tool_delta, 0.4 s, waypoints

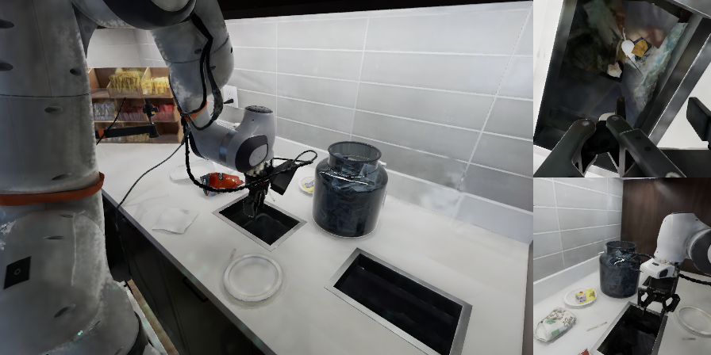R -39 503 676, -6 99 12, -38 9 -92, 60. Camera 570, -1 49 87, 100 1 0

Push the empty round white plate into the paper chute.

R496648459489490484501
